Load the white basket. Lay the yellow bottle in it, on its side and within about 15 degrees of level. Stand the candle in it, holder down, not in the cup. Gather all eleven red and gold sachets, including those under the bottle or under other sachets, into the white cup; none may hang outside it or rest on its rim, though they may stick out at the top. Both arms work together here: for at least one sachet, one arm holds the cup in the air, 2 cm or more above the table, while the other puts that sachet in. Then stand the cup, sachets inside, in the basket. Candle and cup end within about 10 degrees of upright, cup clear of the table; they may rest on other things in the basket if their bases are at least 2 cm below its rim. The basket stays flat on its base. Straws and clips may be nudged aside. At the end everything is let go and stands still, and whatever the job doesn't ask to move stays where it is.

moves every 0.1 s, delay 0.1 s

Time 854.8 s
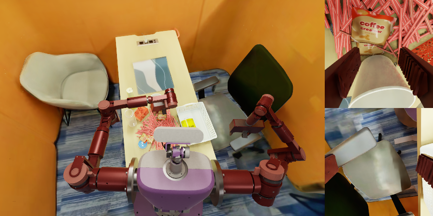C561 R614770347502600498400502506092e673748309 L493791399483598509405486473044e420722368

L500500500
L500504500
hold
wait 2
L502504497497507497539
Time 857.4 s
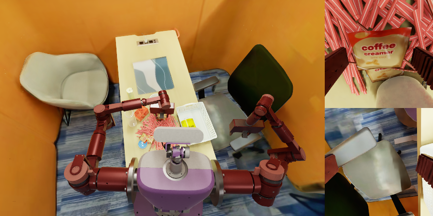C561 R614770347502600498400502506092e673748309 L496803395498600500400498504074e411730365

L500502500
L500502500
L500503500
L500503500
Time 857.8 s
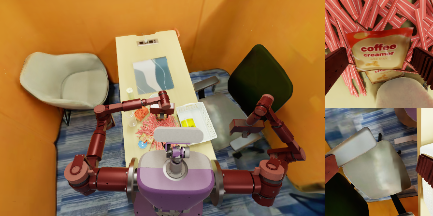C561 R614770347502600498400502506092e673748309 L496804395498600500400498504074e412730365

L499503500
L500502500
L500502500
hold
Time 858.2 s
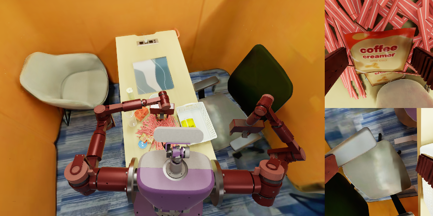C561 R614770347502600498400502506092e673748309 L496804395498600500400498504074e412731365

hold
hold
hold
L500501500500500500478
L500501499500500500478
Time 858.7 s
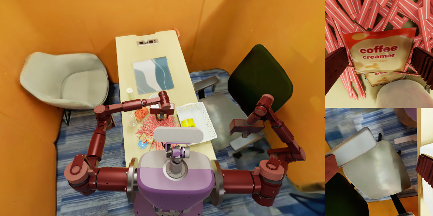C561 R614770347502600498400502506092e673748309 L496805395498600500400498504069e412731365

L500500500500500500489
L500500500500500500489
L500500500500500500489
hold
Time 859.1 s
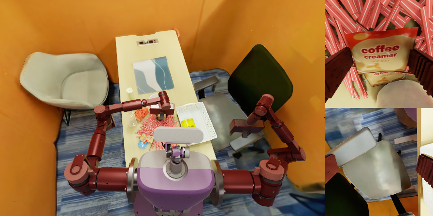C561 R614770347502600498400502506092e673748309 L496805395499600500400498504063e412731365

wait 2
L500494500
L500489500
L500488500
L500487500
L500492500
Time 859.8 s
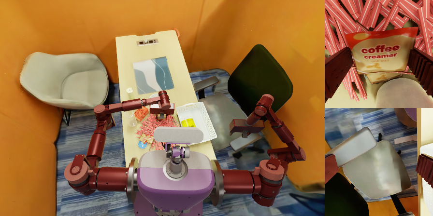C561 R614770347502600498400502506092e673748309 L495802394498600500400498504063e411730365

L500498500
hold
hold
L500503501502500500490
L500505500504500500490
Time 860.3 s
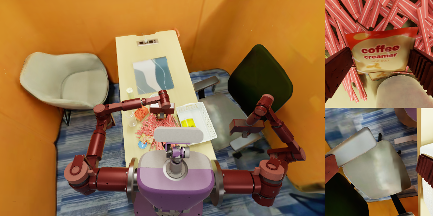C561 R614770347502600498400502506092e673748309 L496801395498600500400498505063e411729365

L500508500505500500490
L500511501506500500490
L500507500509500500490
L500502499512501500490
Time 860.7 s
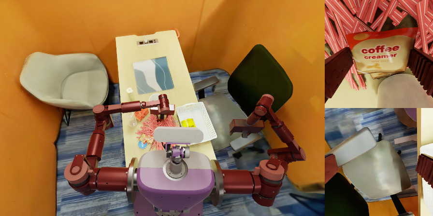C561 R614770347502600498400502506092e673748309 L496803395499599510400498504063e409730365

L499499500515501500490
L499498501516500500490
L499498502512500500490
L500498503508500500490
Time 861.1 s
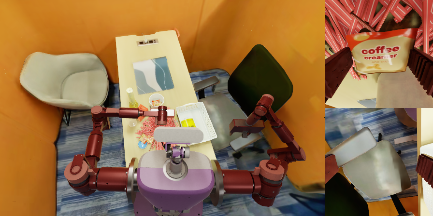C561 R614770347502600498400502506092e673748309 L496802396500595531400499504063e406732364

L500499505504500500490
L500500507
L500497506
L500493504
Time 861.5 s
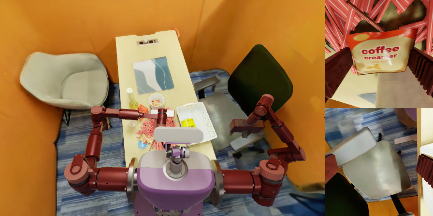C561 R614770347502600498400502506092e673748309 L496802397500593536400499504063e406732364

L500490503
L500488502
L500490501
L500493500
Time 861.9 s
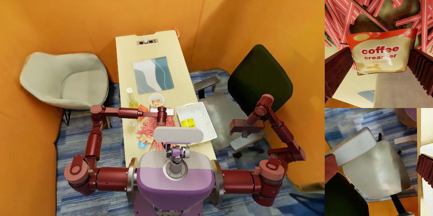C561 R614770347502600498400502506092e673748309 L496799398500594535400498504063e406730365

L500496500
hold
hold
hold
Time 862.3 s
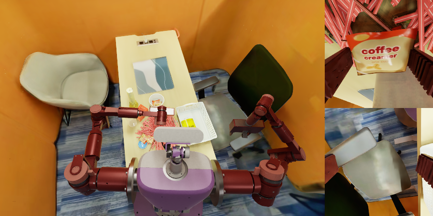C561 R614770347502600498400502506092e673748309 L496798398500594535400498504063e406729365

L500492499
L500484498
L501466499497500500490
L501451499494500500490
L500441503494500500490
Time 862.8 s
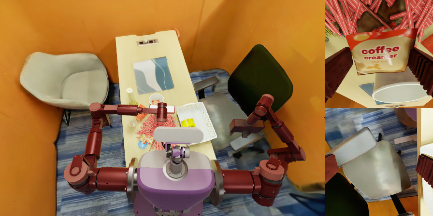C561 R614770347502600498400502506092e673748309 L496784397499595531400498504063e407722367

L500438506493500499490
L499445525493500499490
L496455542493500499490
L483462544493499499490
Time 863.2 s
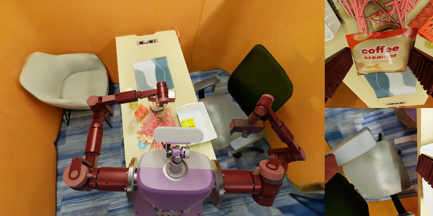C561 R614770347502600498400502506092e673748309 L495761408500598520400499505063e409710370

L472466542492499500490
L479507527492499500490
L488546512492499499490
L495560502491500499490
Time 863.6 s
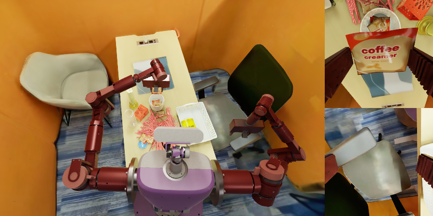C561 R614770347502600498400502506092e673748309 L487758420500599511400500504063e411705370

L499558499493499499490
L499542499495499500490
L500525499497500500490
L501511499
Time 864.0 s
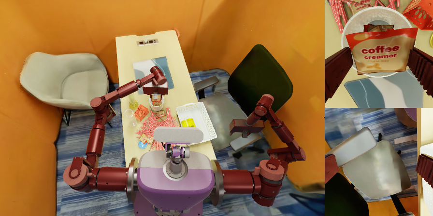C561 R614770347502600498400502506092e673748309 L486781420500600500400500504063e412716369

L500503500
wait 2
L500507500
L500513500
L500522501
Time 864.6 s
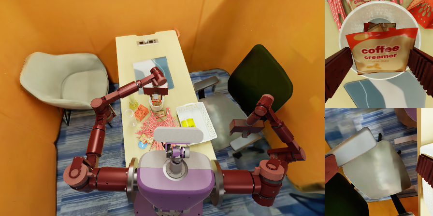C561 R614770347502600498400502506092e673748309 L486782421501600501400501504063e412717369

L500530501
L500525500
L500517500
L500509500500500500514
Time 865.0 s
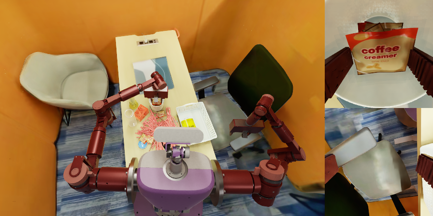C561 R614770347502600498400502506092e673748309 L486793421501600501400501504063e413722368

L500502500500500500507
L500492500
L500484500
L500466500500495501500
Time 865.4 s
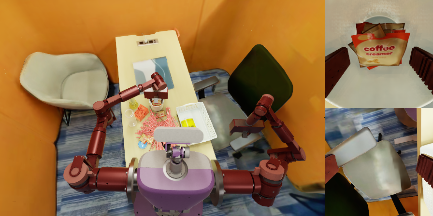C561 R614770347502600498400502506092e673748309 L486793421500600500400500504071e413722368

L499450500500490501500
L493466479500485500500
L487487458499481501500
L482505449499482501500
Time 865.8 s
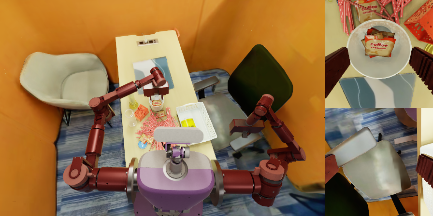C561 R614770347502600498400502506092e673748309 L485777414500600500401500485070e409717368

L482515445499483501500
L480519444499483501500
L481519445499484501500e471532483
L481518445499484501500e474532482
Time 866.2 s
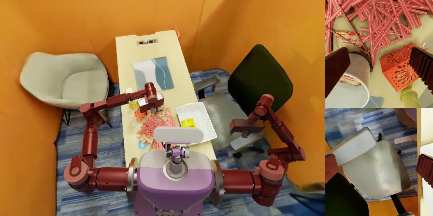C561 R614770347502600498400502506092e673748309 L475784387498600498411498455070e393728363

L481519444499483501500
L481519444499483501500
L482519444500484501500
L485522454500485501500
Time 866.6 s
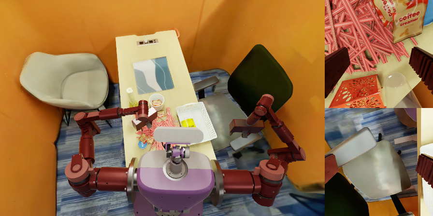C561 R614770347502600498400502506092e673748309 L468791366498600497424497435070e384738356

L488526463499486501500
L493524481499492501500e495526482
L498520495e501522486
L500511499
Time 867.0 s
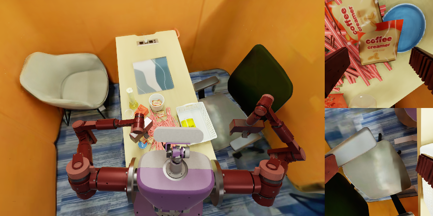C561 R614770347502600498400502506092e673748309 L463802354496600496435495424070e379748349

L500503499
hold
hold
L501501501498501498495
L501501501495502496495
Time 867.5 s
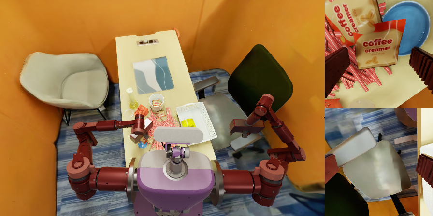C561 R614770347502600498400502506092e673748309 L463802354497600495435495424069e378750347

L500501500495501496500
L501502501496500495500
L501502501495501495500e495510490
L500502500495501496500e498510491
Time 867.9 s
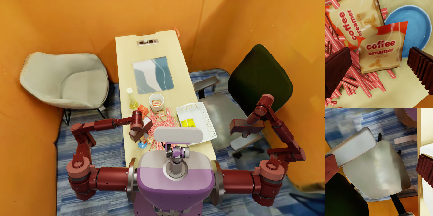C561 R614770347502600498400502506092e673748309 L464803354504599488433494426066e376751345

L500502499498500498500
L500502500
L500503500
L500503500
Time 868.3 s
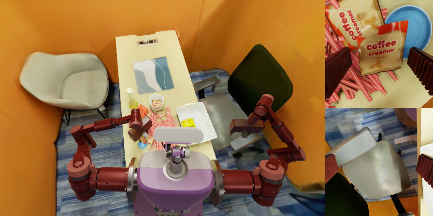C561 R614770347502600498400502506092e673748309 L464804354506599485432493427066e375753343

L500502500
L500502500e504508496
L500503500e504509495
L500503499
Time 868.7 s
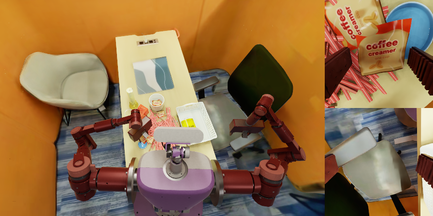C561 R614770347502600498400502506092e673748309 L464805355506599486432494427066e375755342

L500502500
L500502500
L500500500
hold
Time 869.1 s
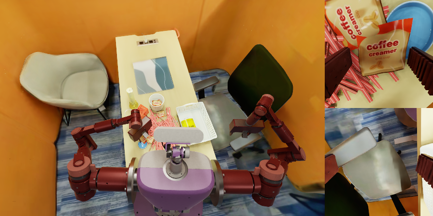C561 R614770347502600498400502506092e673748309 L464805355506599486432494427066e375755342

hold
hold
L499499500500500500495
L499499499500500500495
L499500498
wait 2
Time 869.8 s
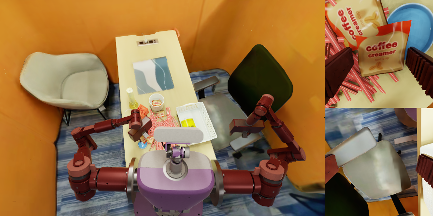C561 R614770347502600498400502506092e673748309 L464805354507599486432494427061e376756341

Le502505497
Le502505497
hold
hold
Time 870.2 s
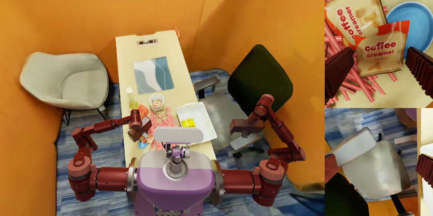C561 R614770347502600498400502506092e673748309 L463805354507599486432494427061e376757341

hold
L499501500
hold
L500501500
L500502500
L500502500e503508495
L500500500
L500500500
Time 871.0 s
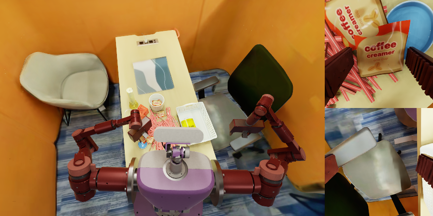C561 R614770347502600498400502506092e673748309 L463805354507599486432494427061e376758340

L499500500
L500499500
hold
L499500500502500499500
L499501500503500498500
L500501501501499499481
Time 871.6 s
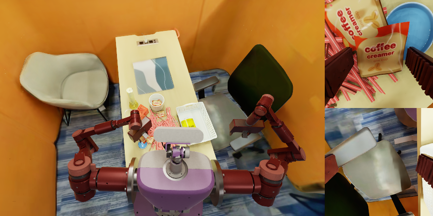C561 R614770347502600498400502506092e673748309 L464805354508599487432496427061e376759339

L501501501501499499481
L501500501501500499487e503506496
L501500501500500500487e504507496
L501500500500500500487
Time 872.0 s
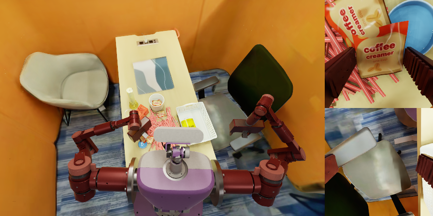C561 R614770347502600498400502506092e673748309 L464805355509599488433497426055e376760338

hold
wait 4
L500495497
L500490494
L500487496
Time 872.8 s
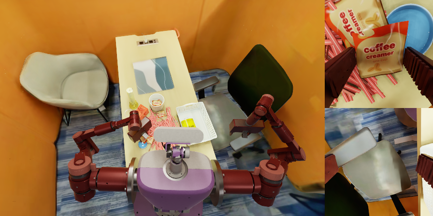C561 R614770347502600498400502506092e673748309 L464804353508599487433496426055e377760338

L500484499
L500490501
L500498501e504504499
Le503505497
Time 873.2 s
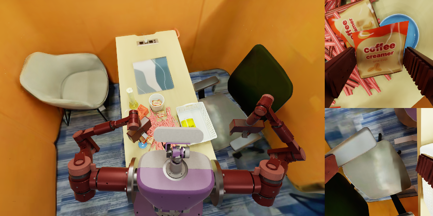C561 R614770347502600498400502506092e673748309 L463800353508599488433496426055e377760339

hold
hold
hold
L500492500
L500484500
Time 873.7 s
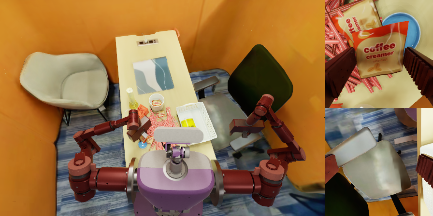C561 R614770347502600498400502506092e673748309 L463799353508599488433496426055e378760339

L506481518501500501490
L511481536502500501490
L515481548503500501490
L517481554503500502490e528480528
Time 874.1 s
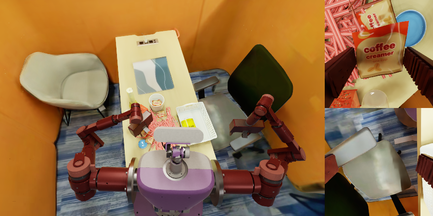C561 R614770347502600498400502506092e673748309 L468791365507599489433497426055e386754347

L517481556503500502490e530477527
L518482556503500502490
L518482556503500502490
L518482556503500501490
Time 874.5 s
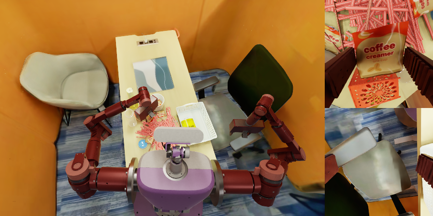C561 R614770347502600498400502506092e673748309 L476784390504600493433498426055e398743358

L517482556503500501490
L517482556503500502490
L516489552503499502490
L516497547503499502490
